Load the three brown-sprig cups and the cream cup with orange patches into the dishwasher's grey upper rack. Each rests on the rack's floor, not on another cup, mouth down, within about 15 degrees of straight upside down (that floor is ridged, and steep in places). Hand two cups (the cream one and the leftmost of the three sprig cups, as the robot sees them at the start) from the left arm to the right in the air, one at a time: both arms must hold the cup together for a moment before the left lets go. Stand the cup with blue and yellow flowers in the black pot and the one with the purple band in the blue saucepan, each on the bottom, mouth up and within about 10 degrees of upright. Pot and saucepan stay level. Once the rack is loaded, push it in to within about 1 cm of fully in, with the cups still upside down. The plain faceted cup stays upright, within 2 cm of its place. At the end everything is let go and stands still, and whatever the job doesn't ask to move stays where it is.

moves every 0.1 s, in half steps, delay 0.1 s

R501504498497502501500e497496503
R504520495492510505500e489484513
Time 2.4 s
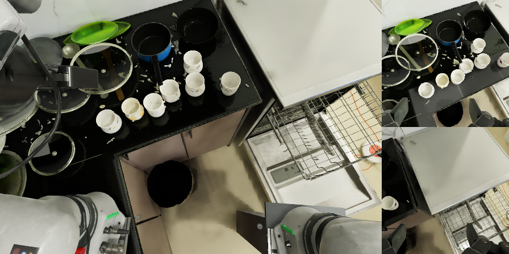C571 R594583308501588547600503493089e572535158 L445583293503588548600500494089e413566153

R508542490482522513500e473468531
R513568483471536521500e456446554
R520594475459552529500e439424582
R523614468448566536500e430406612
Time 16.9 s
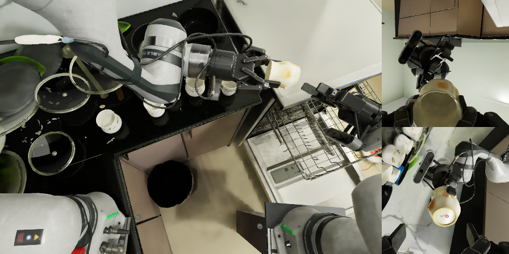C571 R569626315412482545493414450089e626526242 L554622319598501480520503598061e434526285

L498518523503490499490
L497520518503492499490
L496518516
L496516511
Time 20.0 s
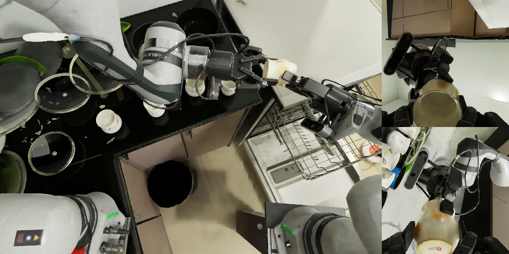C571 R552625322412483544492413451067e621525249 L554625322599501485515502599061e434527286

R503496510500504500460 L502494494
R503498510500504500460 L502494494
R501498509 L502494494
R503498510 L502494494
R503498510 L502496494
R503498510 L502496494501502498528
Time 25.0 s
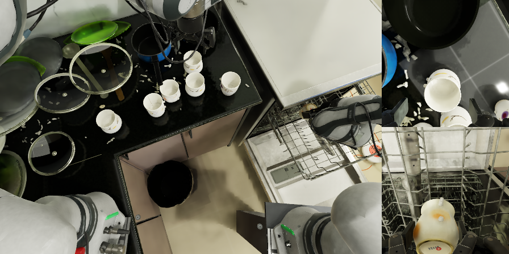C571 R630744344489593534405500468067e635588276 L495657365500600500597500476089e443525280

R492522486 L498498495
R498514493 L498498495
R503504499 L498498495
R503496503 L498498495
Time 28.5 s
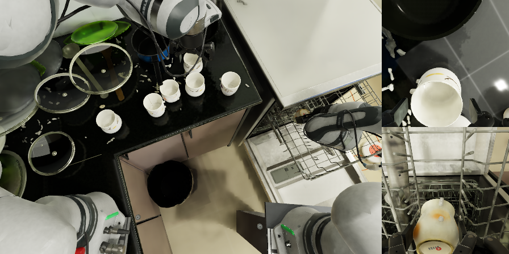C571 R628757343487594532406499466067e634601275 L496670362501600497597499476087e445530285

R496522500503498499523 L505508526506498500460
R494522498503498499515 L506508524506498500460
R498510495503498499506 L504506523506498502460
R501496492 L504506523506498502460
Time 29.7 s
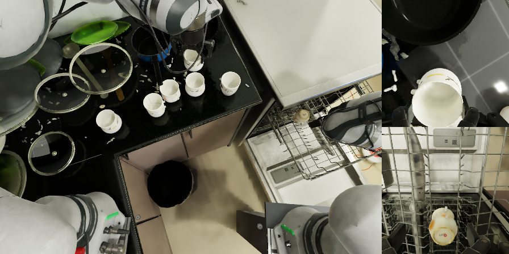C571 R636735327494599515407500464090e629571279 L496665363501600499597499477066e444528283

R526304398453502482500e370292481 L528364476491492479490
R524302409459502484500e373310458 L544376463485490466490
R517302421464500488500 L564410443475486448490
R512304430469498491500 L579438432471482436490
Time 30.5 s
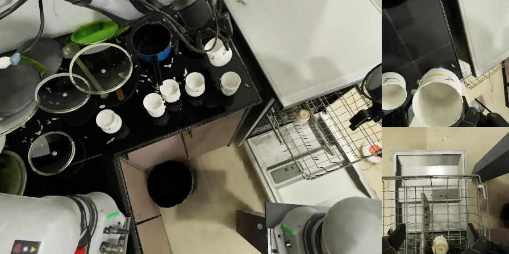C571 R640683305501597477405494468090e602523264 L518638347550584480586449501066e435518273

R388384520527508575500 L601458431466474421490
R378394529534510581500 L604458434466474421490
R374398538537510584500 L603460436464474420490
R375400543538512585500 L604462439464474420490
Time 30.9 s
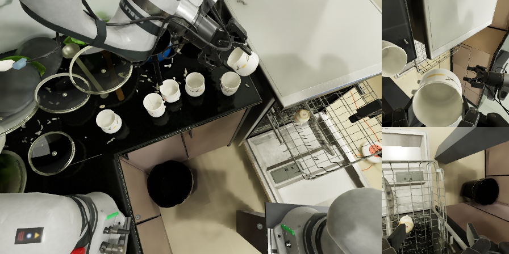C571 R623665305464592488412462473090e599514250 L534631334582552476557422524066e432518275

R377400548538512587500 L596466449466474425490
R380398553538514587500 L588470459469476430490
R384398557538514585500 L567476476476480444490
R388398558540516586500 L548482491484484458490
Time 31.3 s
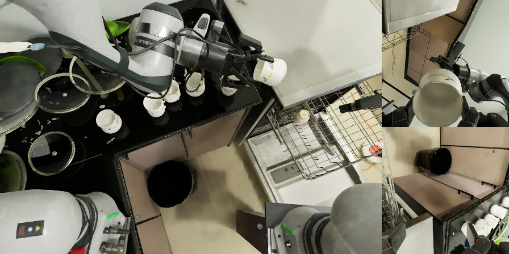C571 R601650307427568505434431471090e599513246 L549626322597516480523413544066e430523282

R389402556540516588500 L525488507491490473490
R390408554538518587500 L511490515496494483490
R400420550535518582500 L503490520499496491490
R410428547531518576500 L502490522500496494490e497508507
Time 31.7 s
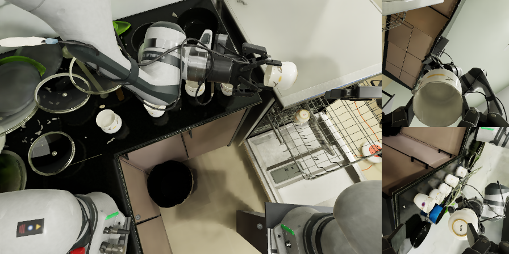C571 R581634312406529519466414462090e604515247 L553625320599502484510414550066e429528288

R436446540525514559500 L505492521501496496490
R459462536520512544500 L504492517
R488480532514510526500 L503496514
R505490527510508514500 L503500510
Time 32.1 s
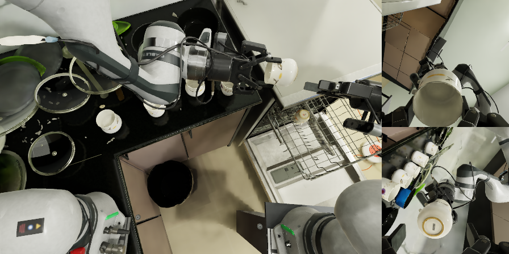C571 R568625315403498525490412454090e610519251 L553624321599501485508414550066e429528288

R516496525508508507500 L502502507
R519498524507506503500 L501504503
R519498524507506503500 L499504502
R517500523506506502500
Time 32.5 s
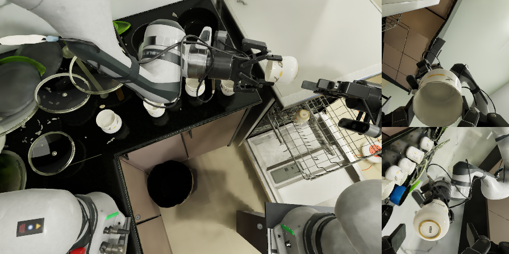C571 R568624315404495526492412453090e612520251 L554623322599500485508413549066e429529288

R516500521506504502500
R513502518
R507504511
R502502505
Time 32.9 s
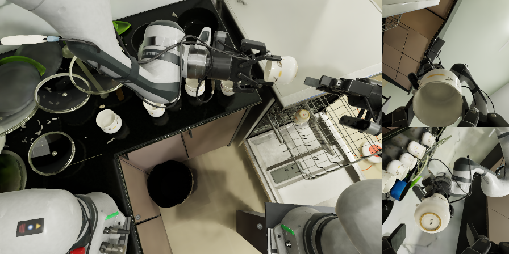C571 R570624317404494528492413451090e613521251 L553624322599500486507413550066e428529289

hold
hold
hold
hold
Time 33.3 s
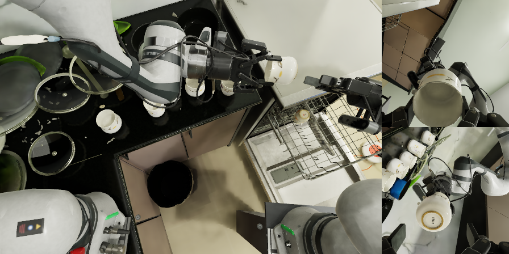C571 R570625318404492528493413451090e614522252 L554624322599500485507413549066e429529289

hold
R490502503
R482506508
R461510517
R441518525
R431522525
R426526521
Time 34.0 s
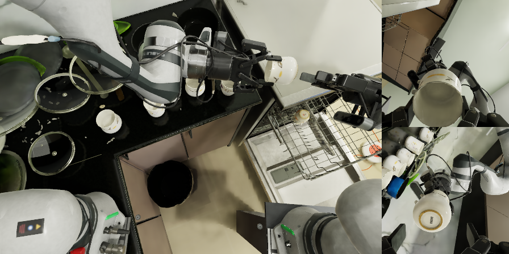C571 R566624321404491528494414450090e614522253 L554624322599500485507413549066e429529289

R430522514
R438520511496500494500
R453518506496500494500
R463518503496500494500
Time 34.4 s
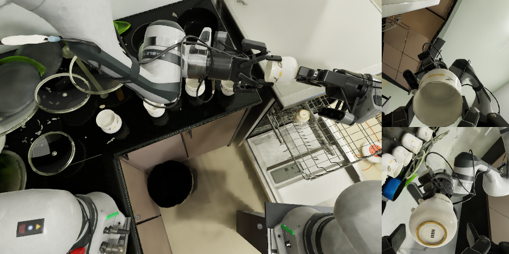C571 R557624324404490527495414450090e612523256 L554624322599500485507413549066e429529289

R477518500496502494500
R484520498497502492500
R489520496497502492460
R491520495498502493460
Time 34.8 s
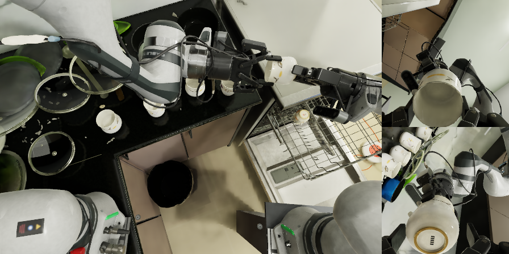C571 R554624325404489527496413450088e611523257 L554624322599500485507413549066e429529289

R493518495498500493460
R492514493498500495460
R493514491498500495460
R493514491498500495460
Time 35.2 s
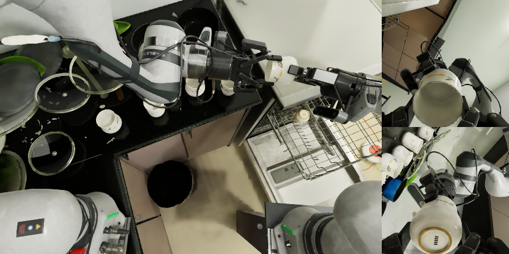C571 R554625325404490527495413450073e611523257 L554623322599500485507413549066e429529289

R493514491498500495460
R493514491
R493514491
R493512491
R495512492 L502500501500500500524
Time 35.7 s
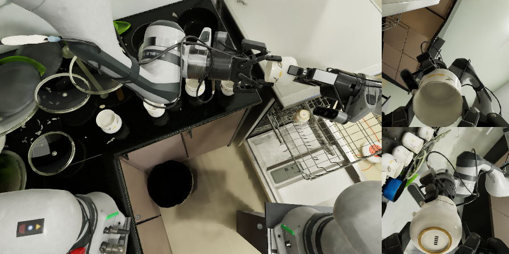C571 R554625325404490528494413450073e611523257 L553624322599500485507413550066e429529289

R497510492 L501500503500500500524
R496508494 L503498503500500500524
L503496503500500500516
R520498497 L487498506500500500508
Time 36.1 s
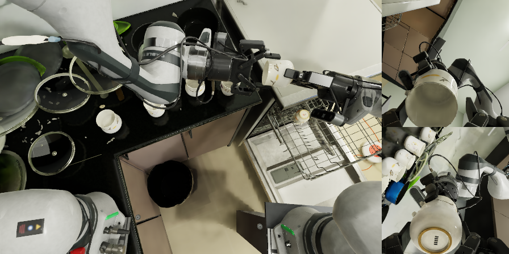C571 R552627324404493527493413451073e611523257 L553624322599500485507414550085e429529289

R539494498501500498490 L472500506
R574508490496498488490 L442502512504504506500
R601520481491494478490 L413506514507506509500
R634544474483490455490 L393510517515514523500
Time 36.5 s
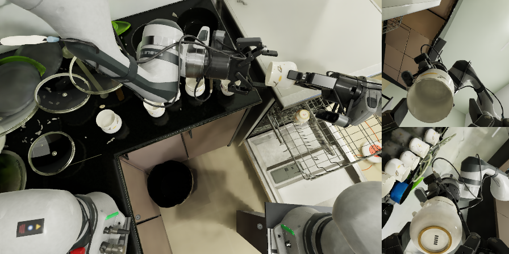C571 R557629323404497528488413452073e610521256 L551625324599502485509412547089e428528288

R653556474475488441490 L385514514521522534500
R660564473472486427490 L398522504531530548500
R657568474468484422490 L414530502538534559500
R654572473467484417490 L426536504543536568500
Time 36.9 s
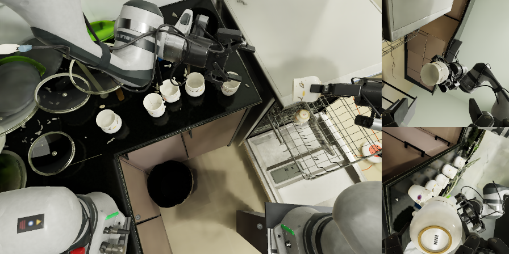C571 R578640318407530521463416459073e606518251 L536627328595520476528410533089e426522281

R650576471465484416490 L433538507546538571500
R645580472465484416490 L436542510546538571500
R645584472465484416490 L435544514547536569500
R646586470467486417490 L430548516545536568500
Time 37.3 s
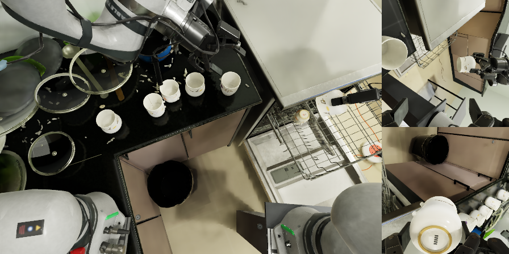C571 R602653312430571506431436467073e600513248 L526630331576558469561421503089e430516271

R647590468467486417490 L428552516545536568500
R644592465467488417490 L427552517545536568500
R645598463467488417490 L427554517545536566500
R626612473472490427490 L427554517544536566500
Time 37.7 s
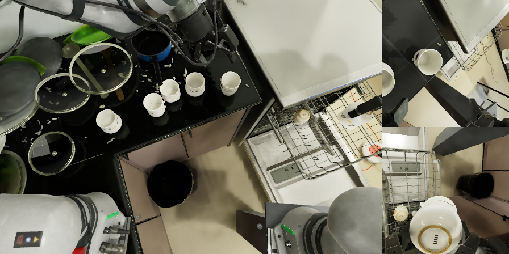C571 R625665307470595489411468468073e598514250 L516635335545587477582450472089e434513265

R610626482477492436490 L425558517542536565500
R574654502487496456490 L424574514535530556500
R547676518496500471490 L425588512529526547500
R519698535502502488490 L429604507518518532500
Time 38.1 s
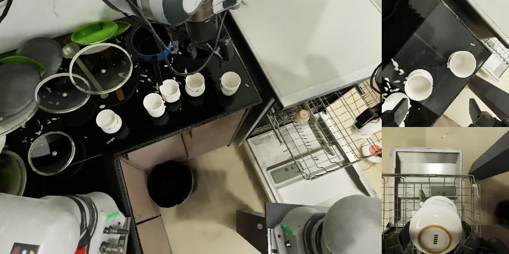C571 R640679305503598481407496465073e600520260 L507639340512599494585486450089e437512262

R506712547508502497490 L436616506509512521500
R498718555513502505490 L451610501500506511500
R495720558519500507490 L463600497496504505500
R490716560525502512490 L478576492494502504500
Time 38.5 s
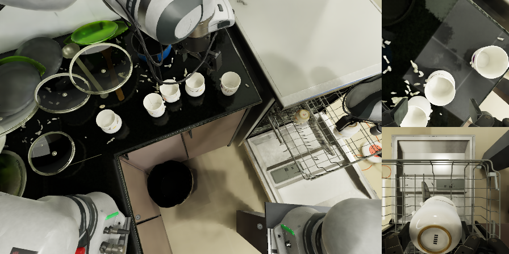C571 R639704311506599488407501464073e607537276 L499649343502600502583500445089e438514265

R483710562530504516490 L488556487494502504500
R483690556532504518490 L491544484495504502500
R485672552532502518490 L493538485495504502500
R488638543526502516490 L493536485495504502500
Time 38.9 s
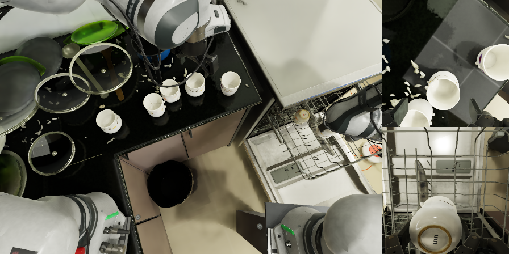C571 R637728319502600502407503465073e618559285 L498653343502600502583500445089e438515268

R489608534520502514490 L491538484494504504500
R490574526513500511490 L492534486495502502500
R488550519509500510490 L495526490
R489534513505500508490 L498516495
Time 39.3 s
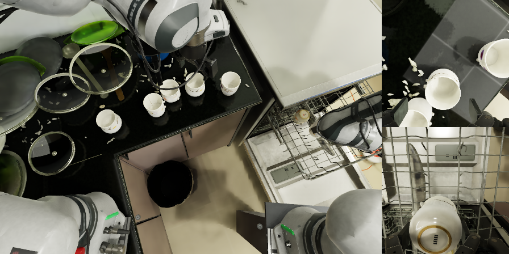C571 R637740322498599511406502465073e626573284 L497656342501600500583499444089e439516269

R486526508503500508490 L497504501
R486526503502500507490 L499496504
R485526501502500507490 L499494504
R488526498502502507490 L499492504
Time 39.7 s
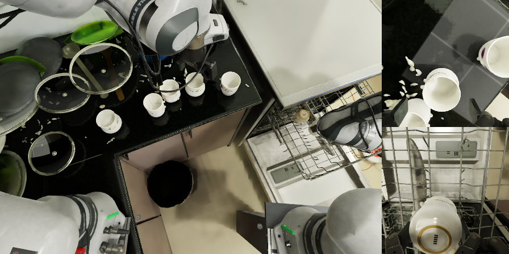C571 R637741324497599513407502465073e627575283 L497658341501600499583499444089e439517270

R493520497 L499494502
R497514497 L497494501
R500504500 L497494501
L497494501
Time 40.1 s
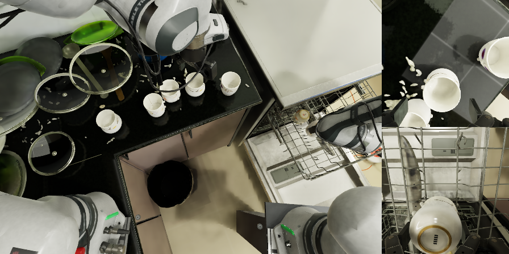C571 R636744323495599514406500466073e630578281 L497658341501600499583499444089e439517270

R497494501 L500494500
R498494499
R499496497
R500496496
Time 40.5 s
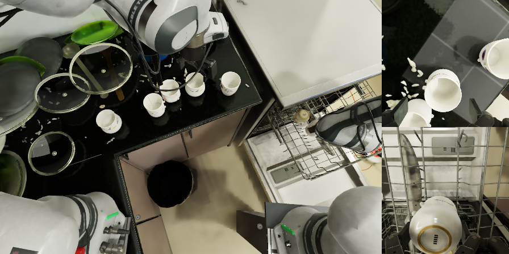C571 R636744324495599515406500466073e630579281 L497657342501600500583499444089e439517270

R500496496 L500502496
R500496496 L500502496
R500496496 L500502496
R500496496 L500502496
R500496496 L500502496
R501496496 L500502496
R502496494 L500502496
R502496494 L499500497
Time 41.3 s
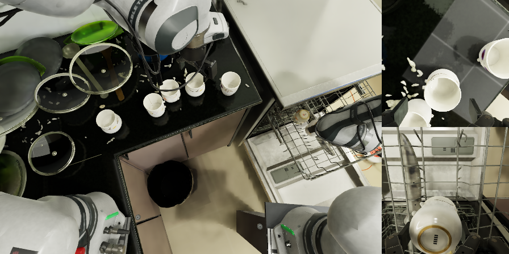C571 R635744324495599514406500465073e629578281 L497657342501600500583499444089e439517270

R500498494
R500498496
hold
hold
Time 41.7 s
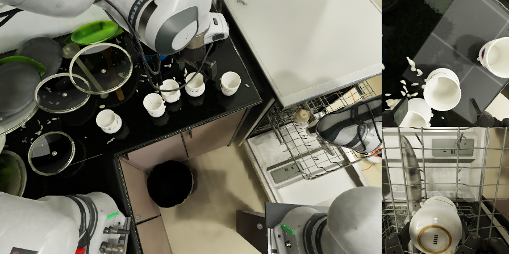C571 R635744323495599513406500465073e629578281 L497657341501600500583499444089e439517270

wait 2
R500508506 L502506501
R500514511 L502512501
R499532521 L506530502
R499548532 L509546504
